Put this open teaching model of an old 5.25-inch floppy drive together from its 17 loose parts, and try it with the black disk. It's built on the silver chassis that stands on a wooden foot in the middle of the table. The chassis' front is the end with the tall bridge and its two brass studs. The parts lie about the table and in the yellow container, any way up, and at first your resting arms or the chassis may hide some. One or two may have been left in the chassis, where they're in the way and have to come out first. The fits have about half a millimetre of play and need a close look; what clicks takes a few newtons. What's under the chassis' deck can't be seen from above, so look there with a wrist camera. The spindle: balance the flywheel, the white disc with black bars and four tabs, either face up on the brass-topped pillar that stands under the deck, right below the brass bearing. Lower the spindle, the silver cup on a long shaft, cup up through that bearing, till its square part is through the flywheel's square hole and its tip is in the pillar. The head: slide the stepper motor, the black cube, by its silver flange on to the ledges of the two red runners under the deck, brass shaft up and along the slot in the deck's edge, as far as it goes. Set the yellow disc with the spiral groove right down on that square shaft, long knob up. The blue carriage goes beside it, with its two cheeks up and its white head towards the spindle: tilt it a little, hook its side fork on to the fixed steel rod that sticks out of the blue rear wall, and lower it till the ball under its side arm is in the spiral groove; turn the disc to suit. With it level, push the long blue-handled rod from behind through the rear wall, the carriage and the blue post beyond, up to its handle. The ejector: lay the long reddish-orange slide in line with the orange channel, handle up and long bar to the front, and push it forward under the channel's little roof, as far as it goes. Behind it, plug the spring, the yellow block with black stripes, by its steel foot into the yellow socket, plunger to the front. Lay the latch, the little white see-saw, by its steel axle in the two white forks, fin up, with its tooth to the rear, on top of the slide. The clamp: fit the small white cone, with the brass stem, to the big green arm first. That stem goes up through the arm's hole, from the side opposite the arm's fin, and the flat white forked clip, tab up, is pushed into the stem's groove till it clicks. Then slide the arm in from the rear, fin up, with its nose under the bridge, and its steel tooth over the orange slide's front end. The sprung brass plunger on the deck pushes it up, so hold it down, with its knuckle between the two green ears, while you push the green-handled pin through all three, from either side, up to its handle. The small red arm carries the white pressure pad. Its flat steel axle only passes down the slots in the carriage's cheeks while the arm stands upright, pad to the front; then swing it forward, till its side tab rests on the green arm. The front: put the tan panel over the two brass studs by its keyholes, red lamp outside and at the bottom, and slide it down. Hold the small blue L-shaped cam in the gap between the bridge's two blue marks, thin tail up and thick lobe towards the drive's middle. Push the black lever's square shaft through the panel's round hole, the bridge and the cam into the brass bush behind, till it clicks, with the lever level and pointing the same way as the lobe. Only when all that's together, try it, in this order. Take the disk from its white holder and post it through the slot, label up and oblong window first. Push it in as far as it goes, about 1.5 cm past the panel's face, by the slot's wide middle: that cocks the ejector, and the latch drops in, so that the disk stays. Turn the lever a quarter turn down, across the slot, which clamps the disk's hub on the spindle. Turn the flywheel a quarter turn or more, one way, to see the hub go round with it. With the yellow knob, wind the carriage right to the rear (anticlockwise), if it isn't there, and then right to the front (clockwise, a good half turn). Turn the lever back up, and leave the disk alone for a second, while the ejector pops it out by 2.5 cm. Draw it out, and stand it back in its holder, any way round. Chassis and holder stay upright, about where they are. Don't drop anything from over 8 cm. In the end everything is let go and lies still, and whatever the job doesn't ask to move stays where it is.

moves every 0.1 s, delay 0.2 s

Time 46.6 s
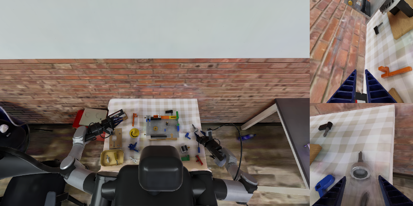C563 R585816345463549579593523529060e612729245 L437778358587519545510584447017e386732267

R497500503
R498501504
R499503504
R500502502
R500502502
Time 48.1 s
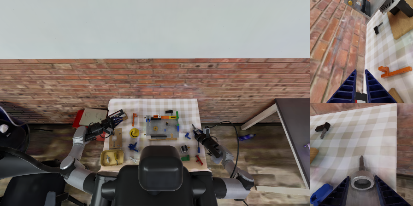C563 R583818349464549579593523528040e611732248 L437778358587519545510584447017e386732267

R501500500500500500486
R501500500500500500486
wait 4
R500494500
R500488500
R499485500
R499490500
R499490499497503501490
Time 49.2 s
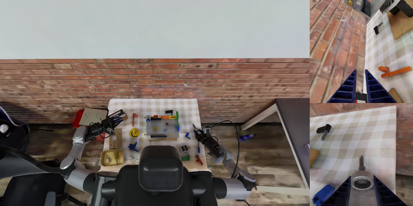C563 R583815349464550579593523528040e612729248 L437778358587519545510584447017e386732267

R499487499494506502490
R497485500496504503490
R496486500496504503490
R497487499494505502490
R494484500494505503490
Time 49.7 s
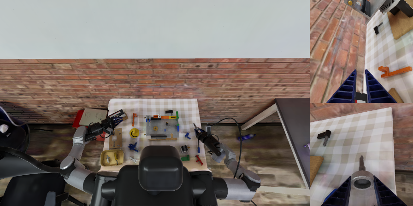C563 R583810349469555578594528518040e615722248 L437778358587519545510584447017e386732267

R494484500495505503490
R494489500497503502490
R494489500497502502490
R495487500496504502490
R493484501496504502490
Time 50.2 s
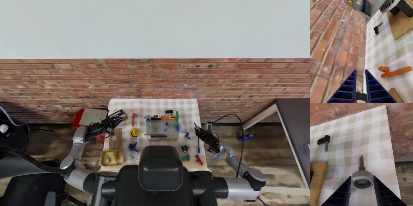C563 R582804349473561575594533507040e618715250 L437778358587519545510584447017e386732267

R492485500496504502490
R493485501496503502490
R493488501497502502490
R494488501497502501490
R493488499496503501490
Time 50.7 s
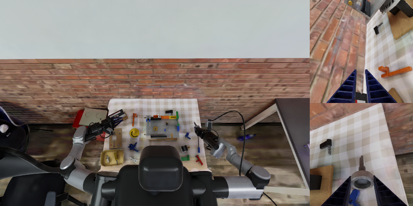C563 R580797349477566572593536497040e619708252 L437778358587519545510584447017e386732267

R492485501497503501490
R491485500497503502490
R491484501496503502490
R492485501496503502490
R494490500
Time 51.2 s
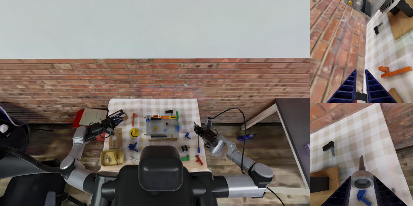C563 R577791348480571568592538487040e620702255 L437778358587519545510584447017e386732267

R494491499498502501490
R492488499497503502490
R490484501497503502490
R491486501497503501490
R491485501497503501490
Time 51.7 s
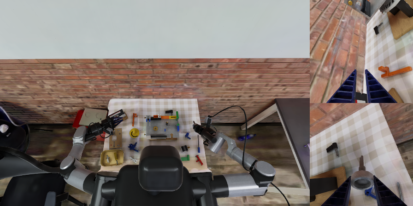C563 R574786348482574564590539479040e620697257 L437778358587519545510584447017e386732267

R491485500497503502490
R492487501498502501490
R491488501497502501490
R490487500497503502490
R489485501497503502490
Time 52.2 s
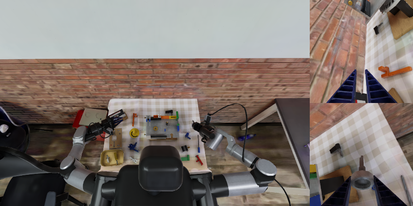C563 R571780347485578560587539471040e619694260 L437778358587519545510584447017e386732267

R490486500497502502490
R489485501498502501490
R490487500497503501490
R488486500497503502490
R489487500497503502490
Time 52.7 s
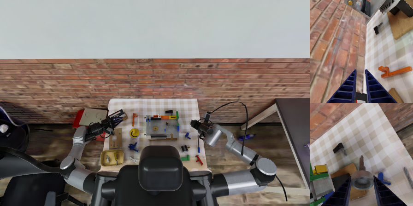C563 R567773347486582556584540463040e619694263 L437778358587519545510584447017e386732267

R488487500497502502490
R488487501497502502490
R489487501497503502490
R490487501497503502490
R490487501497503501490
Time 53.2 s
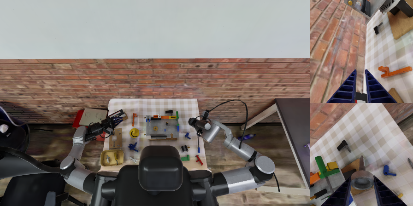C563 R562767347487585551580539455040e617695267 L437778358587519545510584447017e386732267

R490487501497503501490
R493492501
R493493501499502501490
R491492499497503502490
R488490500497503502490
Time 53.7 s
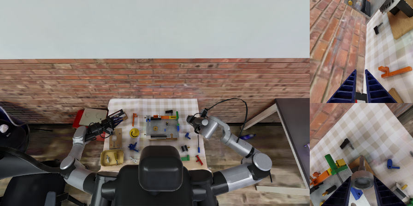C563 R558763346488587547577538448040e616696272 L437778358587519545510584447017e386732267

R489489501497504501490
R488489500496503502490
R489489500497503502490
R490490500497503501490
R488491499496502502490
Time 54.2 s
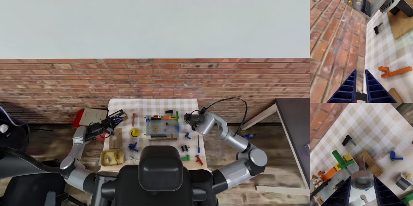C563 R553757346489590542572537441040e613698278 L437778358587519545510584447017e386732267

R488491500497503502490
R488491500497504501490
R487492499496503502490
R487491500496503502490
R488491500496504501490
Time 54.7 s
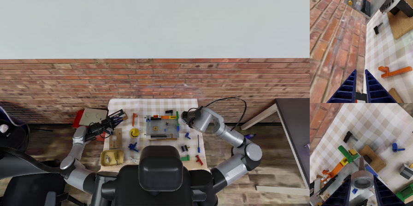C563 R547753345488592536567534434040e608699285 L437778358587519545510584447017e386732267

R489493499497502501490
R489494499497502502490
R488495499497504502490
R486494499496504502490
R486494498496503502490
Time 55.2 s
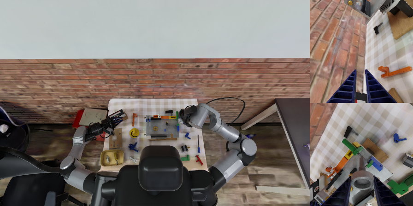C563 R541750345488594531561532427040e604698291 L437778358587519545510584447017e386732267

R486494499496503502490e491490510
R486494499496503501490e491488510
R492495501498503500490
R490497499497502501490
R488498498496503502490
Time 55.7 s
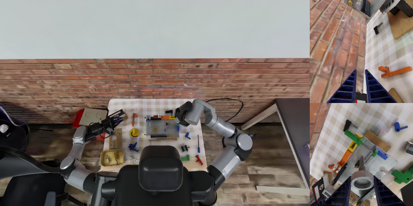C563 R535747344488596525556528422040e599696296 L437778358587519545510584447017e386732267

R485498498496504502490
R486498498496504502490e491490508
R485498499496503502490e491488507
R487497500496504501490
R490498499497502501490
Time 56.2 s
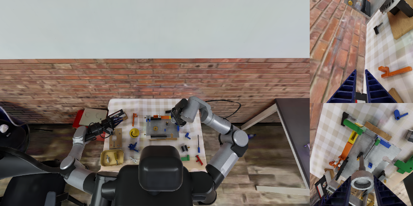C563 R528746343486597519549523416040e594694300 L437778358587519545510584447017e386732267

R491500499498502501490
R488502498497503501490
R485503498496503502490e491494506
R486502498496503502490e491492505
R487502499496504501490
